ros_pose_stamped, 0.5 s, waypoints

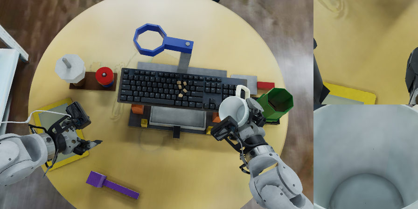R 484 -185 187, 88 34 -35, 48 -54 69, 102. L 352 248 150, 50 -50 -71, -71 -71 0, 70. Camera 221 22 918, 31 5 -95, 16 -99 0
right_pose: {position: {x: 0.4840, y: -0.1845, z: 0.1872}, orientation: {x: 0.679, y: 0.461, z: 0.557, w: 0.130}}
right_gripper: {position: 0.1023}
left_pose: {position: {x: 0.3521, y: 0.2478, z: 0.1504}, orientation: {x: 0.854, y: -0.354, z: 0.352, w: 0.144}}
left_gripper: {position: 0.0702}

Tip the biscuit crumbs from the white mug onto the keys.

right_pose: {position: {x: 0.4346, y: -0.2362, z: 0.1522}, orientation: {x: 0.717, y: 0.346, z: 0.605, w: 0.006}}
right_gripper: {position: 0.0629}
left_pose: {position: {x: 0.3520, y: 0.2478, z: 0.1504}, orientation: {x: 0.854, y: -0.355, z: 0.351, w: 0.144}}
left_gripper: {position: 0.0704}
